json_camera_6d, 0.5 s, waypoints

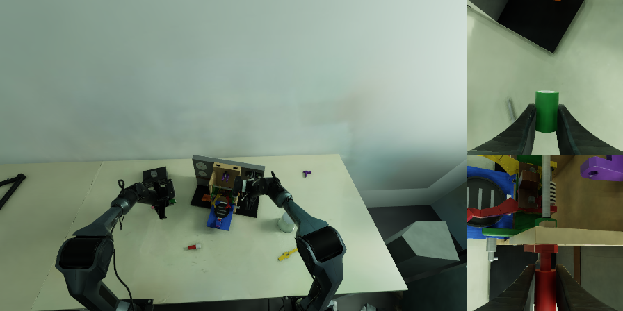R 46 159 907, -35 26 90, 18 -92 33, 17. L -284 206 914, 29 34 89, 31 85 -42, 19. Camera 936, 1 -66 -75
{"right": {"position": [0.046, 0.159, 0.907], "rotation": [-0.917, -0.284, -0.281, 0.184, -0.924, 0.335], "gripper": 0.017}, "left": {"position": [-0.284, 0.206, 0.914], "rotation": [0.905, -0.399, -0.144, 0.308, 0.852, -0.423], "gripper": 0.019}}

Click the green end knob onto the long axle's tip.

{"right": {"position": [0.042, 0.159, 0.908], "rotation": [-0.913, -0.290, -0.286, 0.188, -0.923, 0.335], "gripper": 0.000}, "left": {"position": [-0.219, 0.163, 0.921], "rotation": [0.939, -0.156, -0.308, 0.056, 0.949, -0.311], "gripper": 0.000}}
